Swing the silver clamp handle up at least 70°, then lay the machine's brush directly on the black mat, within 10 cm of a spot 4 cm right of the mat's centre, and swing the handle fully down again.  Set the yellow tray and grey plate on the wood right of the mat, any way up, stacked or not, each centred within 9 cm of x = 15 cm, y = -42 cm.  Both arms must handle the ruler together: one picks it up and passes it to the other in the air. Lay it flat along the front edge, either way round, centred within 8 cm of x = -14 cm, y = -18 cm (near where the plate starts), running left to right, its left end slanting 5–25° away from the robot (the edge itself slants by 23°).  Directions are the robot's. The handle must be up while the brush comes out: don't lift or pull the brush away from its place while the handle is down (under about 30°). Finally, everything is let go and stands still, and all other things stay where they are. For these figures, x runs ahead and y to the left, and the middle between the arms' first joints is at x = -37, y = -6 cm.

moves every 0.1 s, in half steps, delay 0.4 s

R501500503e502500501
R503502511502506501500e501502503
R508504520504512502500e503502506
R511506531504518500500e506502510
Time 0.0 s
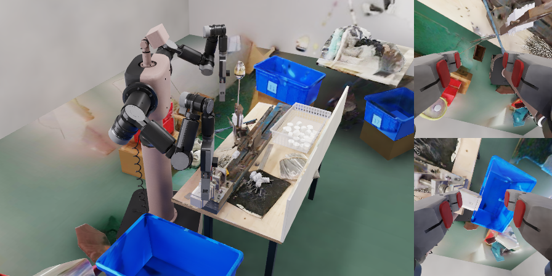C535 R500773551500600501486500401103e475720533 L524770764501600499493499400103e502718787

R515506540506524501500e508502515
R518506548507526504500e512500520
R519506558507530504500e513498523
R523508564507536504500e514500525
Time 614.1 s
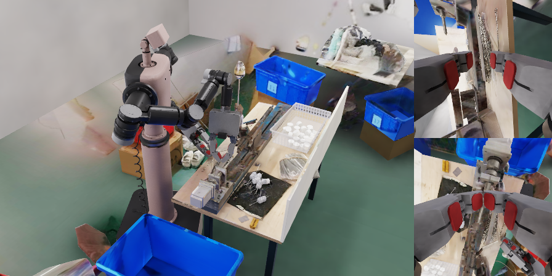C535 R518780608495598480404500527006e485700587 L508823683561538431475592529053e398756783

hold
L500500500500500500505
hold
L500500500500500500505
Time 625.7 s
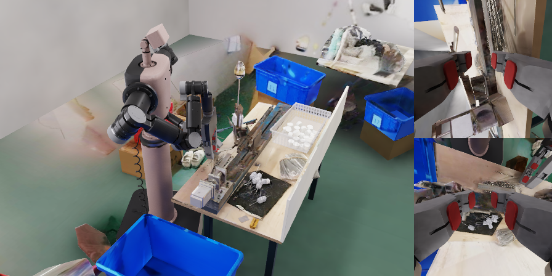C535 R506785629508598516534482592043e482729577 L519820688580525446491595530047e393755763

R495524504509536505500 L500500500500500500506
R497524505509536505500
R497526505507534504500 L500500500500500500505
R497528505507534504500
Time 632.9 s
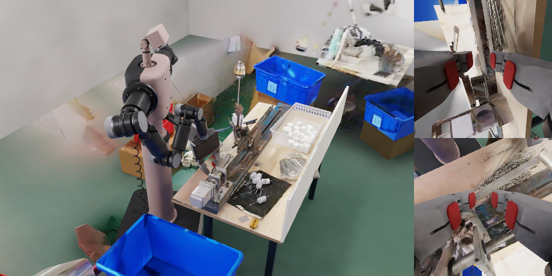C535 R505814633514597522579475557043e460757581 L519820688580525446491595530053e393755763

hold
L500500500500500500505
hold
hold
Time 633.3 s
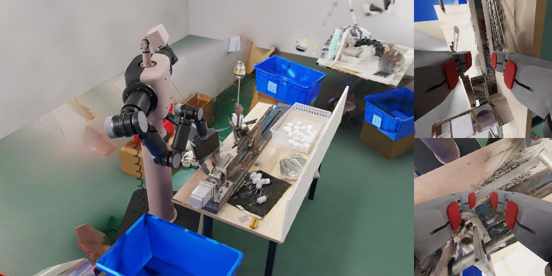C535 R505814633514597522579475557043e460757581 L519820688580525446491595530046e393755763

hold
hold
L500500500500500500505
hold
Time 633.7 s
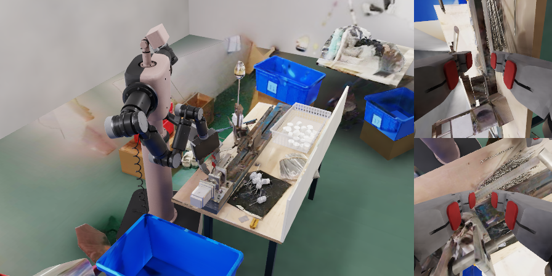C535 R505814633514597522579475557043e460757581 L519820688580525446491595530052e393755763

hold
hold
hold
L498500499500500500507
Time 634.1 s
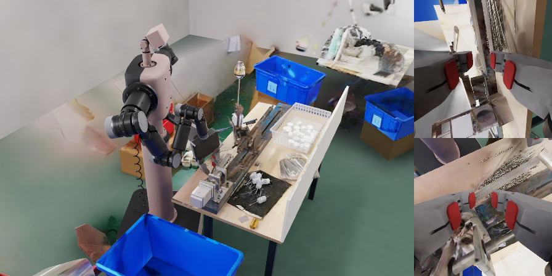C535 R505814633514597522579475557043e460757581 L519820688580525446491595530052e393755763

hold
hold
hold
hold
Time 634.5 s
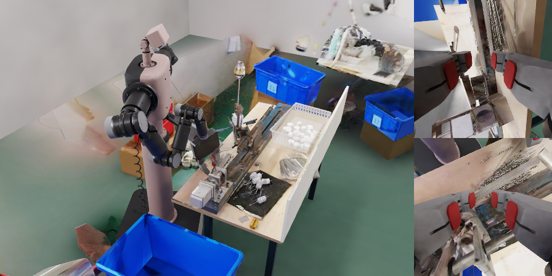C535 R505814633514597522579475557043e460757581 L519820688580525446491595530047e393755763

L500500500500500500506
hold
hold
hold
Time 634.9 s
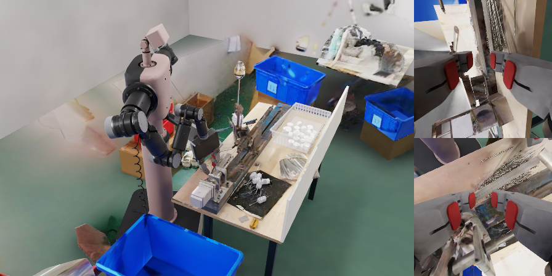C535 R505814633514597522579475557043e460757581 L519820688580525446491595530053e393755763

hold
L500500500500500500507
hold
hold
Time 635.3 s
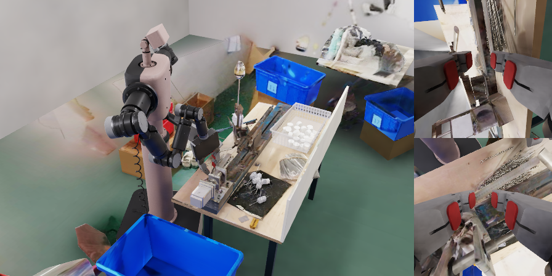C535 R505814633514597522579475557043e460757581 L519820688580525446491595530046e393755763

hold
hold
L500500500500500500506
hold
